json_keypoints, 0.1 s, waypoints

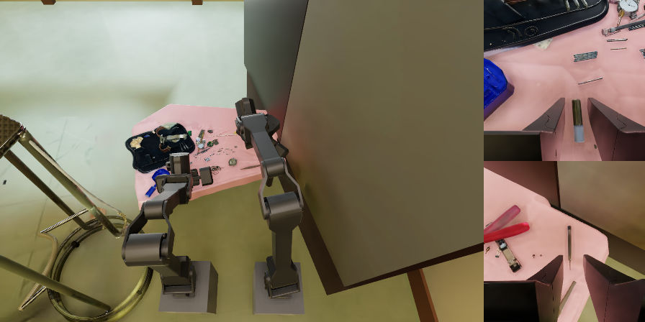R 441 -113 98, 36 -34 -87, -69 -72 0, 18. L 361 177 14, 63 14 -77, 22 -98 0, 20. Camera -84 -38 873, 51 1 -86, 1 -100 -1
{"right": {"points": [397.7, -71.4, 202.0, 454.3, -99.1, 98.1, 428.2, -126.3, 98.1]}, "left": {"points": [285.9, 160.5, 106.1, 365.6, 157.3, 14.2, 357.0, 196.1, 14.0]}}

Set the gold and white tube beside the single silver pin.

{"right": {"points": [397.0, -71.9, 202.1, 453.7, -98.8, 98.0, 427.8, -126.4, 97.9]}, "left": {"points": [258.0, 155.0, 176.0, 337.0, 150.6, 83.5, 328.8, 189.5, 83.2]}}
